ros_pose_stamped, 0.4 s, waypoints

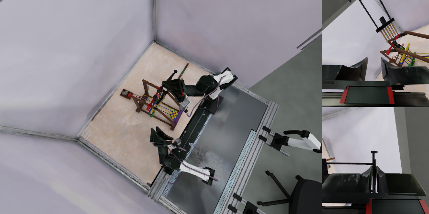R 281 18 595, 79 59 16, 0 -26 97, 11. L 216 207 405, 60 -75 29, -32 -55 -77, 42. Camera 128 300 1298, 15 -24 -96, -84 -54 1
right_pose: {position: {x: 0.2809, y: 0.0184, z: 0.5948}, orientation: {x: 0.349, y: 0.548, z: 0.711, w: 0.269}}
right_gripper: {position: 0.0110}
left_pose: {position: {x: 0.2164, y: 0.2072, z: 0.4050}, orientation: {x: -0.363, y: 0.474, z: -0.802, w: 0.018}}
left_gripper: {position: 0.0418}

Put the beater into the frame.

right_pose: {position: {x: 0.2764, y: 0.0389, z: 0.5598}, orientation: {x: 0.286, y: 0.642, z: 0.660, w: 0.266}}
right_gripper: {position: 0.0000}
left_pose: {position: {x: 0.2286, y: 0.2015, z: 0.3372}, orientation: {x: -0.360, y: 0.562, z: -0.744, w: -0.027}}
left_gripper: {position: 0.0420}
